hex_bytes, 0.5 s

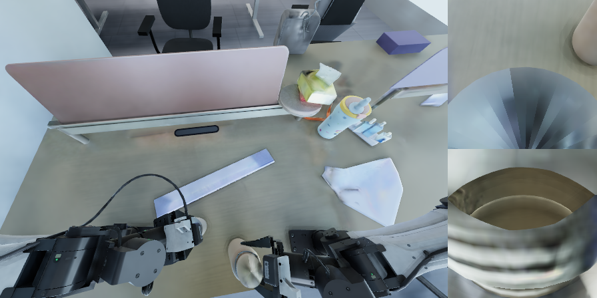R 60 445 -94, -94 32 6, 6 0 100, 68. L -87 466 -27, 61 77 19, 30 0 -96, 60. Camera 578, 1 90 44, 100 -1 0

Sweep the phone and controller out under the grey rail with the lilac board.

8958235907D66D381B0057E97FC6A58067EC804001
